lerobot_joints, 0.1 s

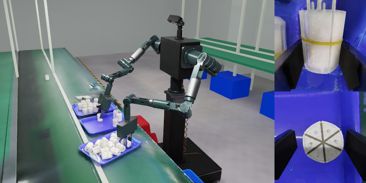R joints -39 97 42 -49 19 75 36, 613 -59 57, 35 3 -93, 9 -100 0, 58. L joints -124 -67 142 -83 -40 90 14, 527 348 30, 0 -1 -100, -84 -54 1, 37. Camera 950 1675 884, -32 -88 -34, -94 35 0
{"right_j1.pos": -38.6, "right_j2.pos": 97.4, "right_j3.pos": 42.4, "right_j4.pos": -49.1, "right_j5.pos": 19.3, "right_j6.pos": 75.0, "right_j7.pos": 36.0, "right_grip.pos": 72, "left_j1.pos": -123.6, "left_j2.pos": -67.5, "left_j3.pos": 142.0, "left_j4.pos": -83.4, "left_j5.pos": -39.6, "left_j6.pos": 90.1, "left_j7.pos": 14.2, "left_grip.pos": 47}

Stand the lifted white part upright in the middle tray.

{"right_j1.pos": -38.4, "right_j2.pos": 95.3, "right_j3.pos": 42.9, "right_j4.pos": -55.8, "right_j5.pos": 21.5, "right_j6.pos": 79.3, "right_j7.pos": 37.6, "right_grip.pos": 70, "left_j1.pos": -123.6, "left_j2.pos": -67.5, "left_j3.pos": 142.0, "left_j4.pos": -83.4, "left_j5.pos": -39.5, "left_j6.pos": 90.1, "left_j7.pos": 14.2, "left_grip.pos": 35}
